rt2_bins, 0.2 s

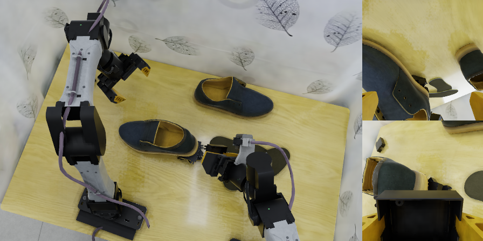R 226 -14 137, 41 71 -57, 34 -70 -63, 64. L 341 275 155, 1 -47 -89, 86 -44 24, 87. Camera 29 23 1051, 27 9 -96, 32 -95 0

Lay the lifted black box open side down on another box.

0 135 129 135 145 127 127 193 125 109 135 112 131 129 16
